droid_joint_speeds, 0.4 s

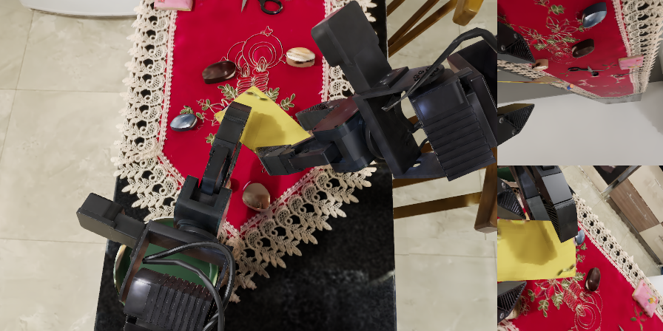R joints -56 -43 46 -115 -121 69 -43, 402 -8 100, 25 57 -78, 71 -66 -26, 74. L joints 21 13 -30 -138 76 -11 34, 425 50 101, 94 -27 -22, 18 -17 97, 51. Camera 148 5 720, 33 5 -94, 2 -100 -4

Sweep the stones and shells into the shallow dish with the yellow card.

[0.00, 0.00, 0.00, 0.00, 0.00, 0.00, 0.00, 0.39, -0.02, 0.03, -0.03, 0.01, 0.00, -0.05, 0.01, 0.52]
